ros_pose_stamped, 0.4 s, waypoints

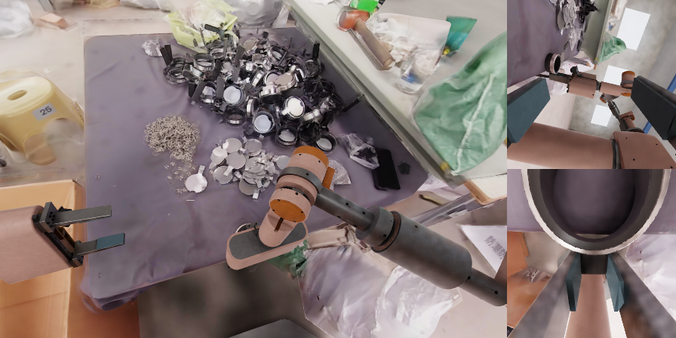R 398 12 22, -1 1 -100, 7 -100 -2, 19. L 485 270 157, 5 -100 -7, 25 -6 97, 76. Camera 307 117 575, 49 -25 -83, -27 -96 13
right_pose: {position: {x: 0.3978, y: 0.0123, z: 0.0223}, orientation: {x: -0.999, y: -0.033, z: 0.003, w: 0.008}}
right_gripper: {position: 0.0194}
left_pose: {position: {x: 0.4855, y: 0.2701, z: 0.1572}, orientation: {x: 0.724, y: 0.108, z: -0.068, w: 0.678}}
left_gripper: {position: 0.0760}

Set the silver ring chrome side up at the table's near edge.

right_pose: {position: {x: 0.3989, y: 0.0125, z: 0.0211}, orientation: {x: -0.999, y: -0.031, z: 0.003, w: 0.004}}
right_gripper: {position: 0.0000}
left_pose: {position: {x: 0.4855, y: 0.2699, z: 0.1572}, orientation: {x: 0.724, y: 0.108, z: -0.068, w: 0.678}}
